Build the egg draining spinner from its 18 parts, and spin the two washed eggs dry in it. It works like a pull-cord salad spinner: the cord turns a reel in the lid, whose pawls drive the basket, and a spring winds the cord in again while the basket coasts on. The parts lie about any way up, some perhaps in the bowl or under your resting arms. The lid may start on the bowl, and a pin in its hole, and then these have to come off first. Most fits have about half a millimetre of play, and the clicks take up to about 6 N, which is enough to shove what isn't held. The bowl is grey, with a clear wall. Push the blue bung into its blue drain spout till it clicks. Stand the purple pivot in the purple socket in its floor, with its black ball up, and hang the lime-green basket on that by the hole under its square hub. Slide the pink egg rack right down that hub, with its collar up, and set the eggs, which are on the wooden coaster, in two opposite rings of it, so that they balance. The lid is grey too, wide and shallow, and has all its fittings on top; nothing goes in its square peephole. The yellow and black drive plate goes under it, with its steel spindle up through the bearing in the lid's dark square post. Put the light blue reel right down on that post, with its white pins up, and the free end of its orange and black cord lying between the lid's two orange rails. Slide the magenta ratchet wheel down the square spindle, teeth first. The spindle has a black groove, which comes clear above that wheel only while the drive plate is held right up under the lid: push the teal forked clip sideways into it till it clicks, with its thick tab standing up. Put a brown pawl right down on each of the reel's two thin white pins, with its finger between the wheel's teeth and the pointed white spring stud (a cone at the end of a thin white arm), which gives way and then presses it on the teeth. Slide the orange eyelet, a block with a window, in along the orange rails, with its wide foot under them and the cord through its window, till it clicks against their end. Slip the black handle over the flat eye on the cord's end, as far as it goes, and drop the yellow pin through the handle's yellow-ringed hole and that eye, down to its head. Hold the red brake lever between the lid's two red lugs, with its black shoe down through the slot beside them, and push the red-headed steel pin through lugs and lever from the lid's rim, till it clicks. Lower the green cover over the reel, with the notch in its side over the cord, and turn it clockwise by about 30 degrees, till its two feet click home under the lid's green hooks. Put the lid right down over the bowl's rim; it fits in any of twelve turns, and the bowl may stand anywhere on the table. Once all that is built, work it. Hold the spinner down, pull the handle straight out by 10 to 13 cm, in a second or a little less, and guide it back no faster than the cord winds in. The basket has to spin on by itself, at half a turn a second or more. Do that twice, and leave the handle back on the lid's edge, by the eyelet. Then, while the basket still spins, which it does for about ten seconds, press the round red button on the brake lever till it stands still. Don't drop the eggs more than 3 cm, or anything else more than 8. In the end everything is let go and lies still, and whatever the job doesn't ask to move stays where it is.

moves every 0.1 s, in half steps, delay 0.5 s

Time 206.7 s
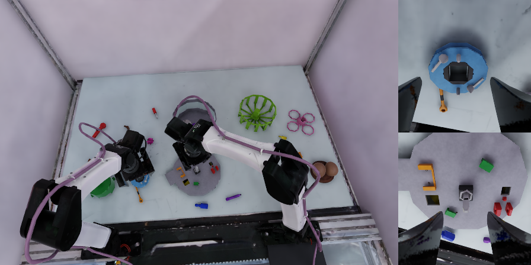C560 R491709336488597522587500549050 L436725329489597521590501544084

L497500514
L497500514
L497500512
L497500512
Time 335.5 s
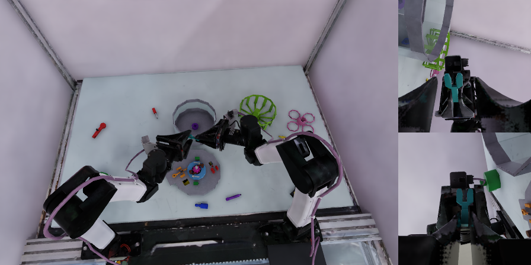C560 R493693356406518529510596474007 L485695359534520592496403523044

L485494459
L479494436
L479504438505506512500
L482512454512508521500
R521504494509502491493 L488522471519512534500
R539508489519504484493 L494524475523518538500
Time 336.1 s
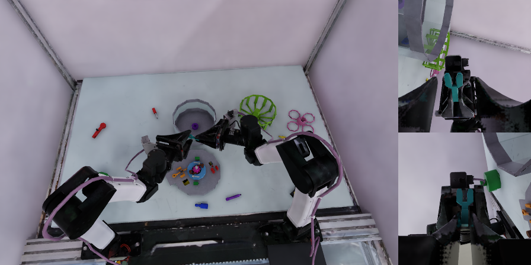C560 R493693356406517529510596475007 L485695359534519592495403522044

R558510479530504474493 L500516478529522540495
R568506473541504467493 L504514478531526541495
R559508467545504464493 L504516478533528543494
R549518460545502460493 L506520476532528545500
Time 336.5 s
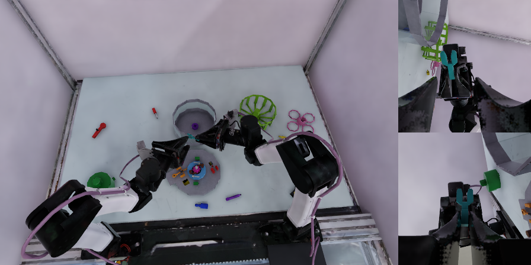C560 R493694356406518529510596474007 L482693351536517591500402519044

R535528461542504457493 L506518474534528545500
R531532466540504457493 L508518475535528543500
R523532470542506457493 L506518474535528543500
R515532465542504457493 L504518476533528543500
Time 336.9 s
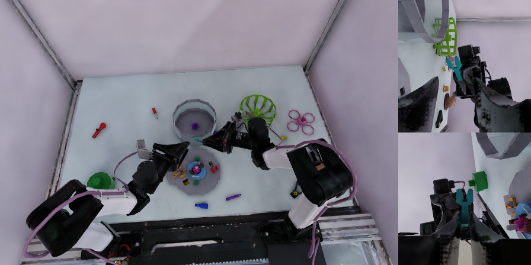C560 R500694352409522534519597487007 L483694348543514589518402506041

R511532463542506455493 L506518474533530543500
R513532465542506455493 L506518472533530543500
R515530469542508455493 L506518470535530543500
R516530471542510457493 L504516470535530543500
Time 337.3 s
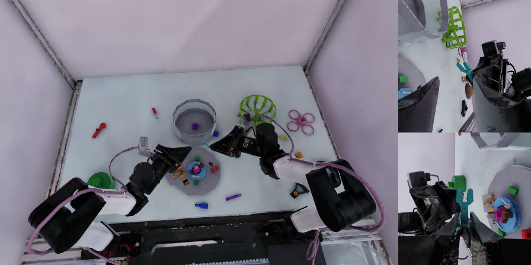C560 R506695347414528542534594507008 L484695346551510585536408489039

R518532471542512455493 L504514472535528543500
R518530471542512455493 L504512472535528541500
R520528476542514455493 L502518472535528543500
R520526480544514455493 L502524472532528545500
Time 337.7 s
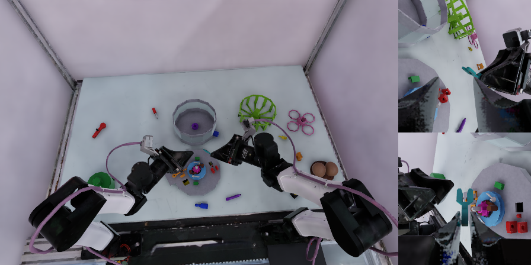C560 R507697341419533549550583526008 L485697344560509579551419471039

R520526482544516455493 L502528470530530547500
R518526481544516455493 L505526468531530545500
R510524481544518455493 L506524470531530545500
R502520478546518458493 L506524472531530545500
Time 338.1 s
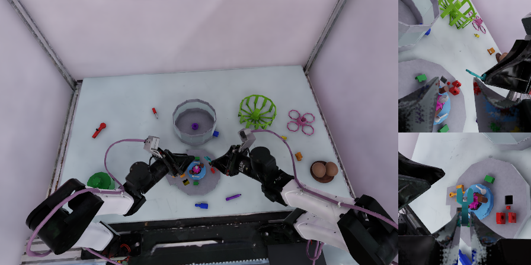C560 R507699334426535558563566541008 L486697341568508573559435452039

R488516479547520460493 L506524476529528544500
R483514485545520464493 L508518479529526540500
R488504497538522473493 L508516481523522532500
R487490509534522483493 L508520479520522530500
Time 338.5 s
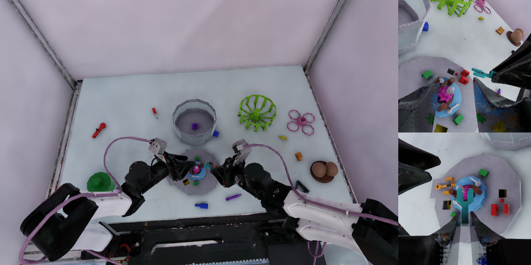C560 R507703328433535565573545552008 L487699338575512565563456436039

R481476516531520492493 L508520481518522530500
R471474514527514494493 L509514483518520528500
R473474510522510498493 L509508485514518519500
R479474512516508501493 L511510487511514513500
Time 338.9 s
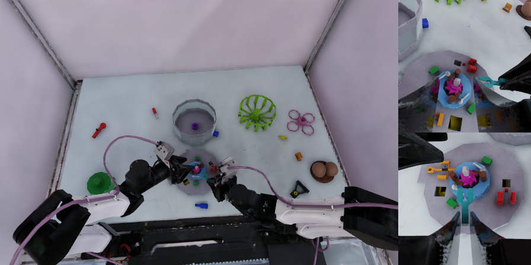C560 R503709321440535572580518558007 L487700336579518559562477425039

R483478517512508505493 L511516491507512511500
R482486519508506505493 L515516493505510508500
R482490519506506504493 L515518493503508508500
R482492521506506504493 L517520493502508506500
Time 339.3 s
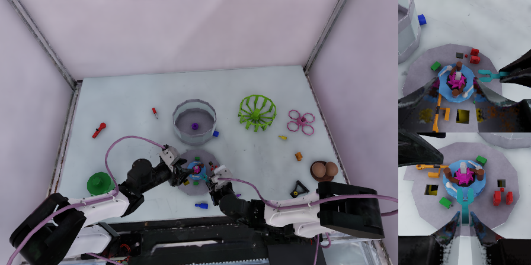C560 R502711321447532579584503555007 L487702334581523554557492419039

R483486517504506504493 L512514495502506504500
R485484515504504504493 L510510499
R485482511504504504493 L508504499
R487484511504504504493 L508500499
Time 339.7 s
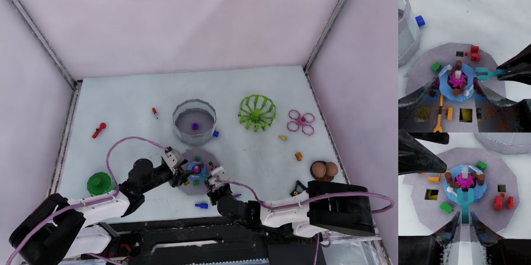C560 R500711322448529580584501554007 L488703333581525553555498416039

R487484509 L508502499
R489486509 L508502499
R491488507 L508500499
R497494508 L506496500
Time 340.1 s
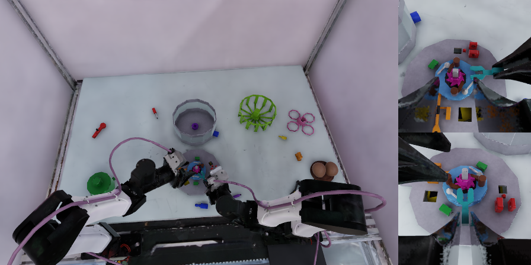C560 R500712323449528581585501553007 L488705333582527551553499415039

R502498504 L504494500
R504500504 L502494502
hold
hold
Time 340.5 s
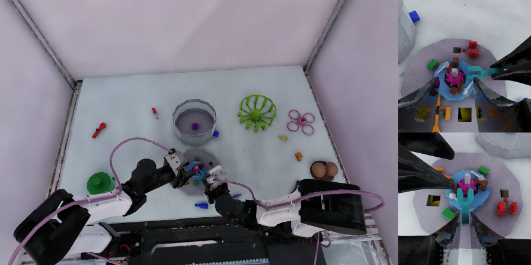C560 R498711323448527581585502553007 L489706333582528551553500415039

hold
hold
R501500492 L502508504500500500480
R503500484500498500493 L503514512500500500480
